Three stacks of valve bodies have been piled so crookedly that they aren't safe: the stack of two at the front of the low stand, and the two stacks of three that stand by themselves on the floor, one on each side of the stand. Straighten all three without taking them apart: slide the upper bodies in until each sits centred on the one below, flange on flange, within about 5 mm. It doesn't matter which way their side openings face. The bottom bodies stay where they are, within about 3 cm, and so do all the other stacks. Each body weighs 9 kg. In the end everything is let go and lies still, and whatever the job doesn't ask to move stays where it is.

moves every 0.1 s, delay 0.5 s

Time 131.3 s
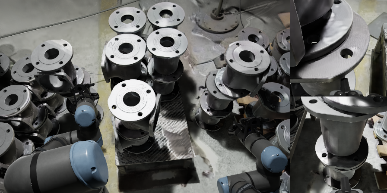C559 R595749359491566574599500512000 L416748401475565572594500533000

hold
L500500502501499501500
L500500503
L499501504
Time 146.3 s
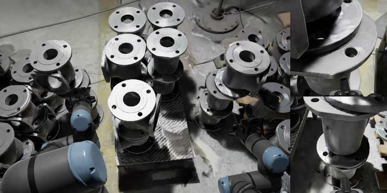C559 R595749359490567574599500513000 L412748397474564572594500533000

hold
hold
hold
R499494499499501500500 L503497493499500499500
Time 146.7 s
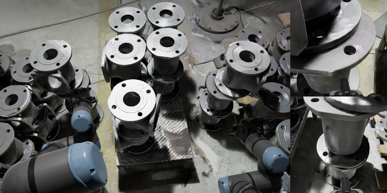C559 R595749359490567574599500513000 L413748396474564572594500533000

R498487498498502499500 L506494487498500499500
R496472496497504499500 L512484472497499498500
R494459495496505499500 L517476459496498498500
R491442492494506500500 L520461446494496498500
R489429490493507500500 L522449438493495498500
R488419488492508500500 L521434439492495497500
R487412486492508500500 L519424441491495497500
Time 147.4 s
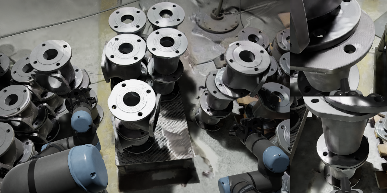C559 R594748359491567574599500512000 L413747395474564572594500534000

R487409485492509500500 L514414451491495496500
R487407485492509500500 L509406459491495496500
R487407485491509500500 L506402467490495496500
R487407485491509500500 L503399472490495496500
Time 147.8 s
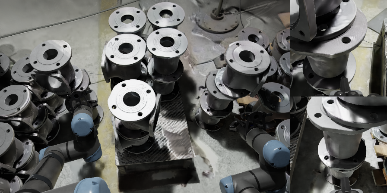C559 R592736358494570571600500508000 L418739383474568568593500536000

R487411486492508500500 L502401476491495496500
R488416486492508500500 L501403478491496496500
R490430488494506500500 L501417482493496497500
R492442490495505500500 L501431485494497497500
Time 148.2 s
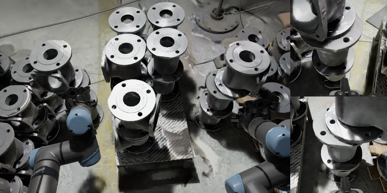C559 R589715355499575566600500501000 L422719372473574562592500540000

R494461494496504500500 L500453489496498498500
R496476496498502500500 L500470493
R498487498 L500483496
R499494499 L500491499
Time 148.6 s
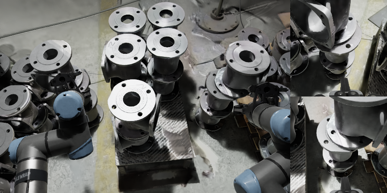C559 R586693352504580560600500493000 L423696366474579555590500544000

R499497500 L500496500
L500498501
L499499501
hold
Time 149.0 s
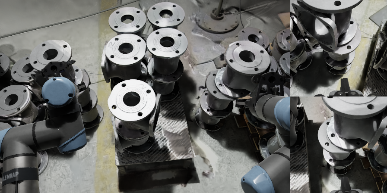C559 R584682350506582558600500490000 L423683363474582551589500545000

hold
hold
hold
hold
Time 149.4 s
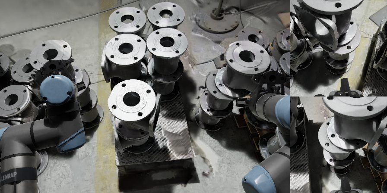C559 R584681350506582557599500490000 L423681363474582551589500545000

R503500508497500501500 L495500507497502499500
R506499515494500501500 L490499515495504498500
R511497531489499502500 L481498529490509496500
R515495543484498502500 L473496540486512495500
R519494555480497503500 L466496550482515494500
R522494563477497503500 L462495556480517493500
R524494568476496503500 L459495559478518493500
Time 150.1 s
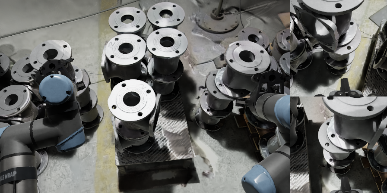C559 R584681350506582556599500490000 L422681364475583550589500545000

R525494571475496503500 L457495561478519493500
R525494572475496503500 L457495562477519494500
R525494573474496503500 L456495562477519495500
R525497574475497503500 L456496563476519496500
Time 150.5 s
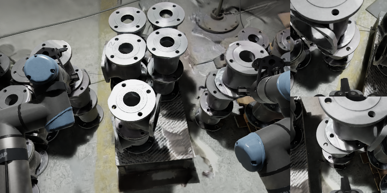C559 R587680359505588547600499491000 L417681372482588543593501537000

R524500574476497502500 L456498565476519497500
R521508572480497502500 L461506568478517499500
R518515570483498501500 L465514571481516499500
R513520559489498501500 L476521564486511500500
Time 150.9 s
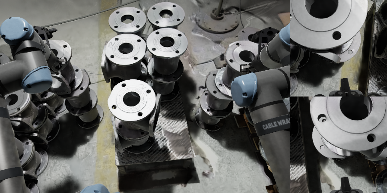C559 R592678376502596527600499494000 L406679386493596528598500522000

R509523549493499501500 L487525556491508500500
R505518533496500501500 L494521539495504500500
R503512520 L498515524497502500500
R502507510 L500509513
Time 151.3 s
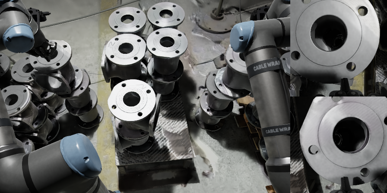C559 R597678394501600508600500497000 L395678402500600510600500507000

R501503505 L501504506
R501502502 L501502502
hold
hold
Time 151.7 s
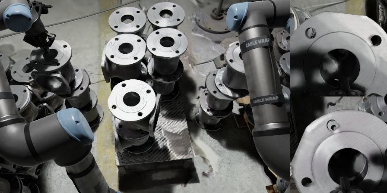C559 R599682407500600500600500498000 L390683416500600501600500499000

hold
hold
hold
hold
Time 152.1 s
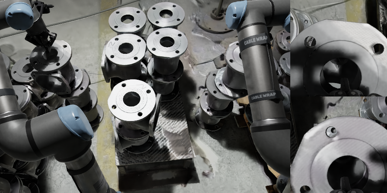C559 R599684409500600500600500498000 L390685418501600500600499499000

R500504499 L500504500
R500508500 L501509499
R500515501 L501515499
R500520501 L502519499
R500525501 L502523499
R500527501 L502525499
R497526500 L504524498
R494524499 L505522497
R492518499 L507517496
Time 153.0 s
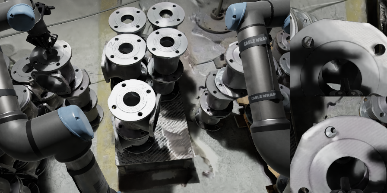C559 R599686409500600499600500498000 L390687418501600499600499499000

R490513499 L508513495
R490508499 L508507495
R490503498 L508503495
R490500498 L507499495
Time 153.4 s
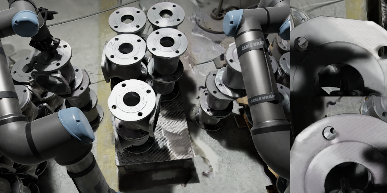C559 R599692409500600499600500498000 L391693418501600499600499499000

R490498498 L507497495
R490497498 L507496495
R488497498 L508496494
R488497498 L510496494
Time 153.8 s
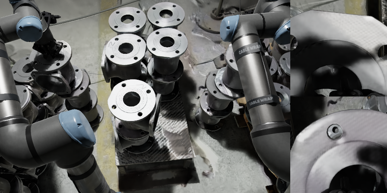C559 R597696408500600499600500498000 L393697416501600499600499499000

R487497497 L511495493
R487496497 L511495493
R487496497 L510495493
R487496497 L510495493
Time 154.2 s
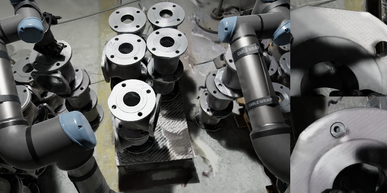C559 R595696408500600500600500498000 L393697416500600499600500499000

R487496498 L510495494
R487496498 L510496494
R487497498 L510495494
R488497498 L510496493
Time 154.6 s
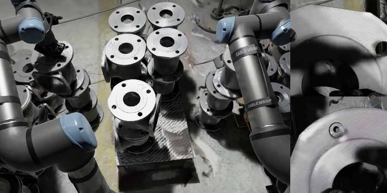C559 R594695407500600500600500498000 L395696414500600499600500499000

R488496498 L510495493
R488496497 L511495493
R487496497 L510495493
R487496497 L510495493
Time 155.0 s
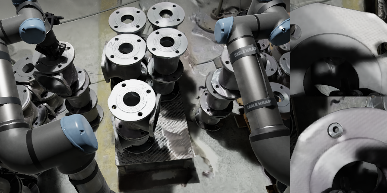C559 R591694407500600500600500498000 L397695413500600499600500499000

R487497497 L510496494
R487497497 L509496494
R488497498 L509496495
R489497498 L507497496
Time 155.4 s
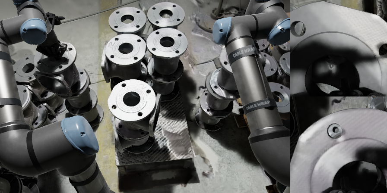C559 R589694406500600500600500498000 L398695412500600499600500499000

R490497498 L506498497
R492498499 L502498499
R493498499 L498498502
R498498500 L494498504
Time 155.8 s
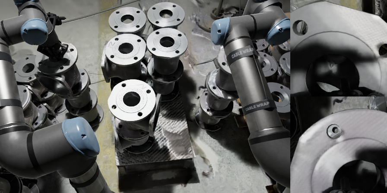C559 R587693406500600500600500498000 L400694411500600499600500499000

R503499501 L491498505
R507499501 L492500505
R511499502 L493500504
R510499502 L496500503
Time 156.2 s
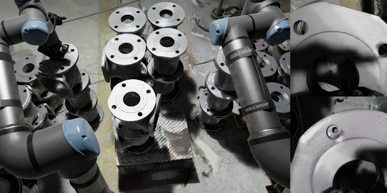C559 R586693405500600500600500498000 L400694410500600499600500499000

R508500502 L497500502
R504500502 L498500501
R502500502
hold
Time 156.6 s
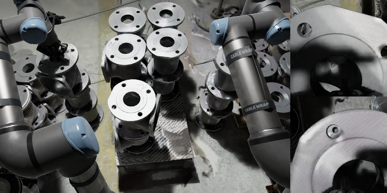C559 R586692405500600500600500498000 L399693411500600499600500499000

hold
hold
hold
hold
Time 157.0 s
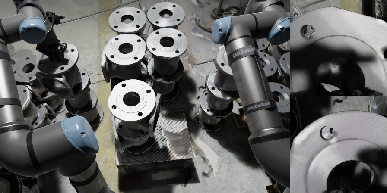C559 R588692405500600500600500498000 L398693412500600499600500499000

hold
R502501501 L500489498
R503502502 L500477497
R505503503 L502456491501499500500
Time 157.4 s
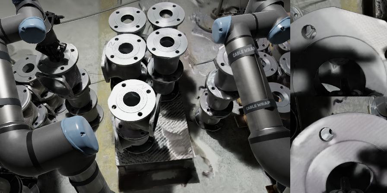C559 R588692406500600500600500498000 L398693412500600499600500499000

R506503504 L503439487502498500500
R507503505 L512441474507493500500
R507503505 L520449463512488500500
R508503505 L528467454516483501500
R508503506 L534483449519480502500
R508503506 L537497446521479503540
R508503506 L539505445521478503540
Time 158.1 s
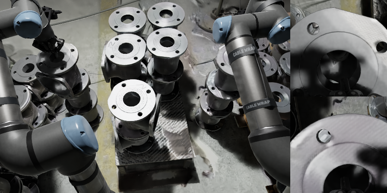C559 R589693406500600500600500498000 L398684410500600500600500499000

R507503506 L540509444522478504540
R507503506 L539511444522478505540
R507502506 L539512444521478506540
R508502506 L538512444521478507540
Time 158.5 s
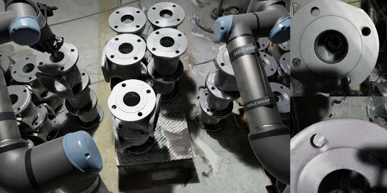C559 R591694408500600500600500498000 L405675399498599514599500514000

R508500506 L538512444521478508540
R508499505 L537512445520478509540
R508499505 L532510452518480508532
R508498505 L528509458515483508516
